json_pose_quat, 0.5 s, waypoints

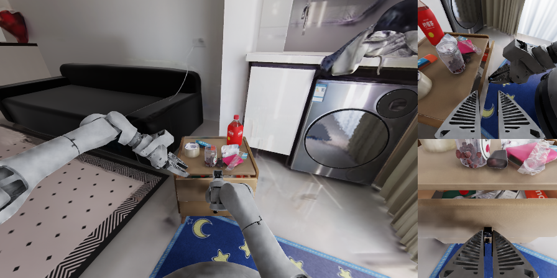R 629 -7 220, 67 0 -74, 1 -100 0, 16. L 612 136 388, 19 -64 -74, -97 -22 -6, 39. Base. Camera 37 24 879, 87 1 -50, 1 -100 0
{"right": {"position": [0.629, -0.007, 0.220], "rotation": [0.001, 0.934, 0.005, 0.357], "gripper": 0.016}, "left": {"position": [0.612, 0.136, 0.388], "rotation": [0.200, 0.722, -0.591, 0.298], "gripper": 0.039}, "base": [0.000, 0.000, 0.000]}

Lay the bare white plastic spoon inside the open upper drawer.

{"right": {"position": [0.647, -0.005, 0.220], "rotation": [-0.004, 0.934, 0.004, 0.358], "gripper": 0.040}, "left": {"rotation": [0.200, 0.723, -0.591, 0.298], "gripper": 0.040}}
